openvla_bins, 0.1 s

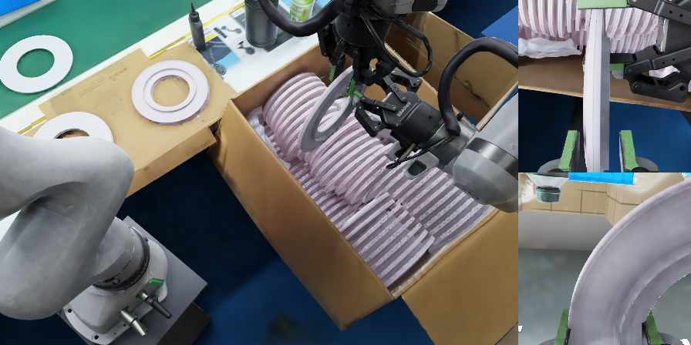R 188 -173 754, -72 -63 29, -68 71 -17, 49. L 144 -156 662, 0 42 91, 72 63 -29, 33. Camera 863, 0 -42 -91

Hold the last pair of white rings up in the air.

128 128 128 128 128 128 27 128 128 128 128 128 128 96
